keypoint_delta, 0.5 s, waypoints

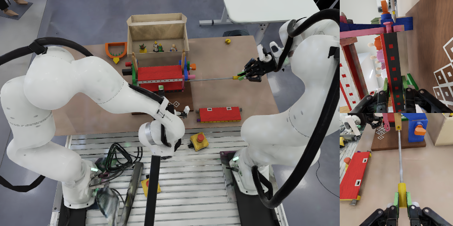R 353 850 610, -77 63 -4, -6 -1 100, 18. L -50 847 529, -7 9 99, -1 100 -9, 26. Camera 939, -1 90 43, 100 1 0

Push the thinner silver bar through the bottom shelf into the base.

R500499500500502519503502483 L497504512502474502502526498
